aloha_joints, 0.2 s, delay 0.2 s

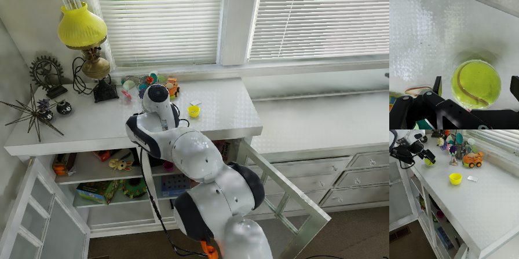R joints 9 26 -7 -87 5 149 -3, 829 50 36, 60 4 -80, -6 100 0, 87. Camera -16 192 793, 64 -29 -71, -41 -91 1
[0.161, 0.448, -0.121, -1.518, 0.091, 2.609, -0.044, 1.00]

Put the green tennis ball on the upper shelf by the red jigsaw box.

[0.157, 0.455, -0.116, -1.532, 0.097, 2.652, -0.050, 1.00]
